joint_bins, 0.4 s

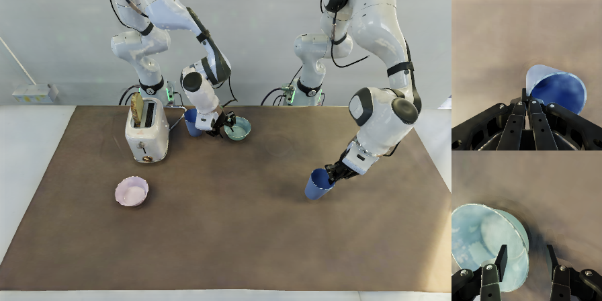R joints 18 4 23 -139 35 144 -10, 346 -25 35, -15 34 -93, 38 -85 -37, 49. L joints -5 16 -3 -104 -10 121 -3, 629 334 127, 1 -16 -99, 8 -98 16, 4. Camera 1047 -36 891, -58 1 -82, 0 100 1

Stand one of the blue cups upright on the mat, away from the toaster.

128 127 128 128 128 127 128 141 128 131 128 127 128 131 129 1
